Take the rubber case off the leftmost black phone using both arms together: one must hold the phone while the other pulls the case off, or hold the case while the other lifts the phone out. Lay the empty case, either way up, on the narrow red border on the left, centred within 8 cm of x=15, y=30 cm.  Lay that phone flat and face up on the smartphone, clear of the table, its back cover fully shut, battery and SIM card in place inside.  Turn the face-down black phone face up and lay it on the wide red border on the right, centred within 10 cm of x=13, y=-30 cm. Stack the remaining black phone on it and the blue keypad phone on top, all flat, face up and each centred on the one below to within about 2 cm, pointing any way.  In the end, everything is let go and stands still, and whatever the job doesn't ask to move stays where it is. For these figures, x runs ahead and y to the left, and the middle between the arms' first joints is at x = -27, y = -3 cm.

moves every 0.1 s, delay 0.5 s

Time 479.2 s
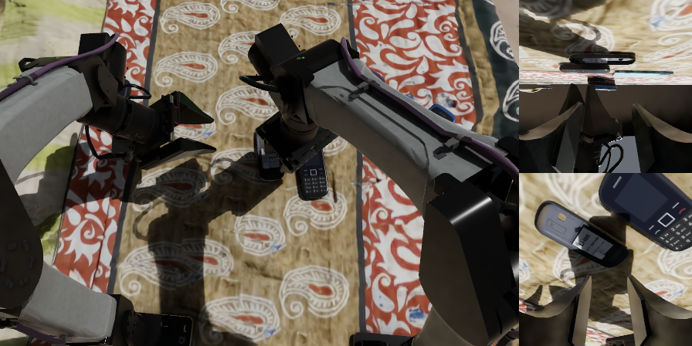C568 R502647313499599514564512424039 L472641320558581505490500600051

R520495511511473493505
R520495512511473493507
R520495512511473493505
R520496512511474493507
R519495512511474493505
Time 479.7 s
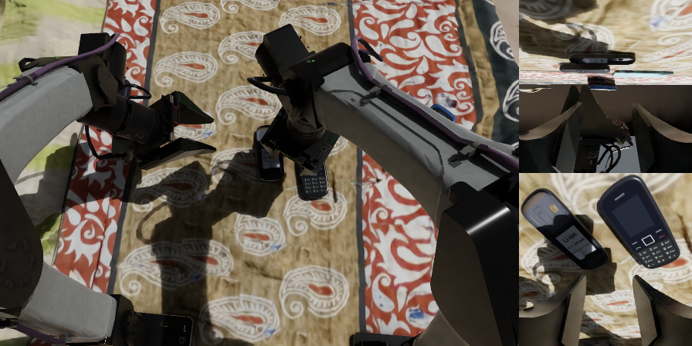C568 R507647311500598518586509451050 L472641320558581505490500600051

R518497512511476494506
R516498513510478495500
R514502513510483496500
R511506513509487497500
R508509512508492498500
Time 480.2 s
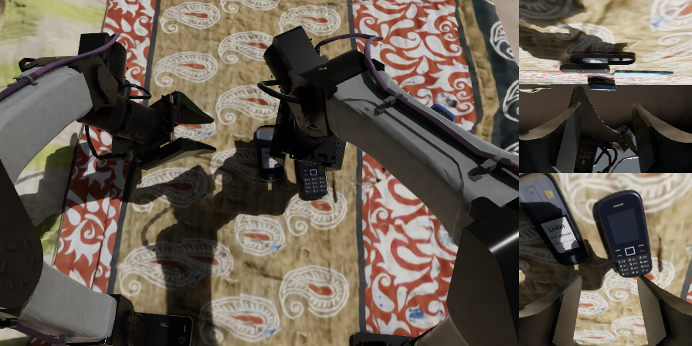C568 R512646310499597523598505482060 L472641320558581505490500600051

R506510513508495499500
R505507513508498500500
R505507513507499500500
R504507513507500501500
R504508512507500501500
